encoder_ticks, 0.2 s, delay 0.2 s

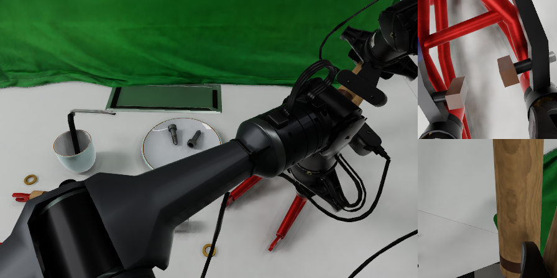R joints 8 117 -106 -28 51 -118, 542 -293 199, 62 -29 -73, 61 77 21, 33. L joints -57 132 -125 5 68 8, 317 -142 114, 25 -23 -94, -88 -45 -13, 20. Camera 33 40 536, 67 -3 -75, 0 -100 3
2144,3376,846,1726,2627,708,33,1402,3546,629,2103,2817,2140,20

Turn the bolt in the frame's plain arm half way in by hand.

2144,3376,846,1726,2627,708,28,1402,3559,634,2101,2823,2785,14
